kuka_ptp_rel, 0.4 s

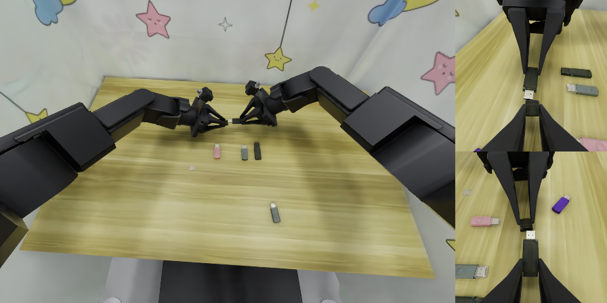R joints -47 18 49 -49 -18 67 12, 602 -45 52, 0 77 -64, 100 0 0, 17. L joints 46 -22 -64 54 29 -51 4, 594 24 49, 11 -89 -45, -99 -12 0, 15. Torso joints 60. Base. Camera 217 23 547, 48 -3 -88, -3 -100 1

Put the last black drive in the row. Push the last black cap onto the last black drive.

R: PTP_REL {A1 0.00, A2 0.01, A3 -0.03, A4 0.00, A5 0.00, A6 -0.05, A7 0.04}
R: GRIP(0.0)
L: PTP_REL {A1 0.10, A2 0.50, A3 -0.02, A4 -0.40, A5 0.21, A6 0.33, A7 -0.57}
L: GRIP(0.0)
